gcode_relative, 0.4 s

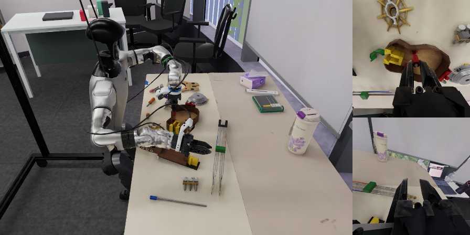R 377 -325 166, 97 -17 -16, -12 -96 24, 26. L 264 45 81, -2 0 -100, 8 100 0, 14. Camera 257 -963 768, 1 81 -59, 100 -2 0

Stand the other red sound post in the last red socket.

T2 G91 G1 X-0.6 Y-2.5 Z-13.7 A0.4 B0.9 C-1.1 S0.0
